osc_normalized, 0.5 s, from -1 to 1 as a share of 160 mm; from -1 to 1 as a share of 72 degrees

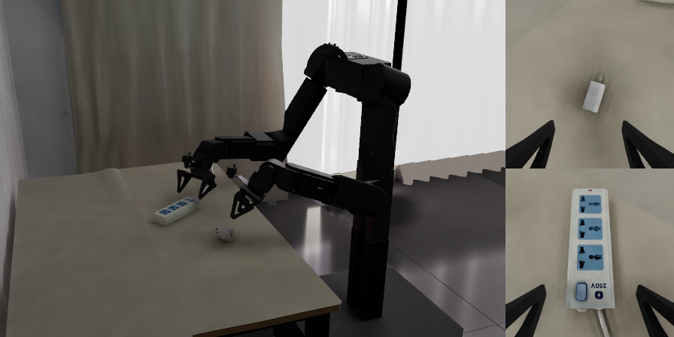R 579 -73 59, 54 37 -75, 57 -82 1, 93. L 500 214 96, 54 -22 -81, -58 -80 -16, 69. Camera 982 1689 803, -32 -88 -34, -94 34 0

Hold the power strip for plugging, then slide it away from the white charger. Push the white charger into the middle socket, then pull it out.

[0.000, -0.006, 0.002, 0.001, 0.002, 0.001, -0.85, -0.008, -0.028, 0.004, 0.383, -0.167, -0.619, -0.38]
